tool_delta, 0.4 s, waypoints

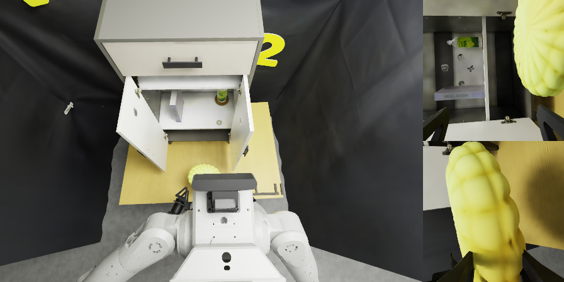R 45 1381 173, -81 34 47, 30 94 -17, 39. L -161 1287 139, 41 10 91, -4 100 -9, 86. Camera 1607, -1 94 33, 100 1 0

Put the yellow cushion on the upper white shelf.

R518423537502500501479 L500500500500500500501
